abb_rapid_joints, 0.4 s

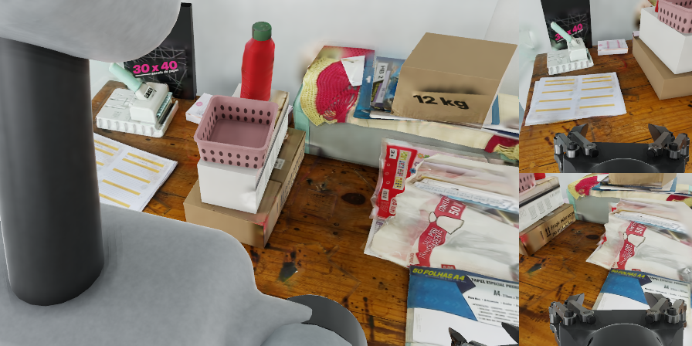R joints 83 -73 -87 116 3 -30 -78, 298 -452 186, 74 31 -60, 38 -92 -1, 89. L joints 117 -70 -72 -136 -23 33 31, 293 342 192, 79 -19 -59, -25 -97 -2, 89. Camera -185 -226 969, 66 19 -72, 28 -96 0
T_ROB_R: MoveAbsJ [83.1,-73.3,-86.6,115.8,3.4,-30.0,-78.4], vmax, fine, tool0;
T_ROB_R: g_MoveTo 89.4;
T_ROB_L: MoveAbsJ [116.9,-69.5,-72.4,-136.2,-22.8,33.1,31.0], vmax, fine, tool0;
T_ROB_L: g_MoveTo 89.4;

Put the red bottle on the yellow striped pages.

T_ROB_L: MoveAbsJ [113.8,-66.8,-70.2,-131.7,-22.6,31.8,31.3], vmax, fine, tool0;
